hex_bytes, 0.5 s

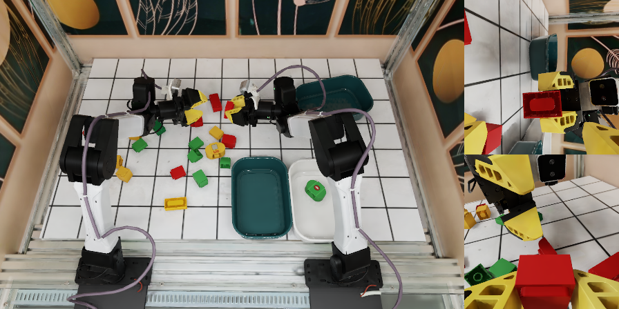R -16 856 631, -96 19 18, 21 14 97, 31. L -104 846 635, 92 25 30, 26 -97 0, 69. Camera 964, -1 88 48, 100 1 0

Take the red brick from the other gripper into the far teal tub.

7F09CC4F35BC6818ECFFF89A6B54E5AF9969AEE404
